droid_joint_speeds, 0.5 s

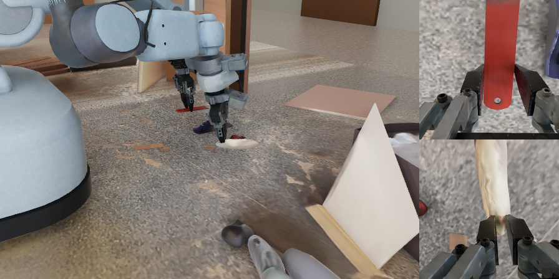R joints -57 73 3 87 98 -16 72, 408 -175 62, 19 -1 -98, -73 -67 -13, 10. L joints 5 -62 73 -70 -125 25 -44, 482 135 56, 16 -1 -99, -3 -100 0, 31. Camera -177 -990 507, 51 76 -40, 83 -55 0

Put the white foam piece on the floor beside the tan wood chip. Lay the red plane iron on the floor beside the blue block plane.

[-0.35, 0.00, -0.38, 0.41, -0.24, 0.18, 0.13, 1.00, 0.04, 0.02, 0.05, 0.10, 0.17, -0.09, 0.18, 1.00]
